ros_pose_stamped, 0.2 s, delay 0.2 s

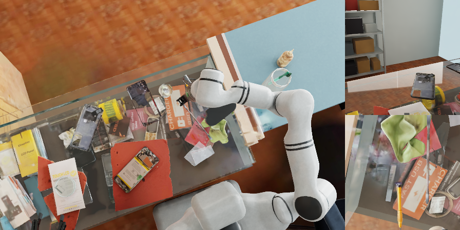R 420 -47 96, 22 7 -97, -31 95 0, 18. L 201 478 117, 85 -40 -34, -42 -91 0, 62. Camera 157 100 1252, 19 -7 -98, -35 -94 0
right_pose: {position: {x: 0.4198, y: -0.0469, z: 0.0957}, orientation: {x: -0.156, y: 0.981, z: 0.018, w: 0.113}}
right_gripper: {position: 0.0184}
left_pose: {position: {x: 0.2013, y: 0.4783, z: 0.1171}, orientation: {x: 0.800, y: -0.177, z: 0.560, w: 0.124}}
left_gripper: {position: 0.0617}

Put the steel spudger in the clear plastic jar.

right_pose: {position: {x: 0.4187, y: -0.0417, z: 0.0904}, orientation: {x: -0.153, y: 0.982, z: 0.016, w: 0.106}}
right_gripper: {position: 0.0177}
left_pose: {position: {x: 0.2013, y: 0.4781, z: 0.1169}, orientation: {x: 0.800, y: -0.177, z: 0.560, w: 0.124}}
left_gripper: {position: 0.0620}
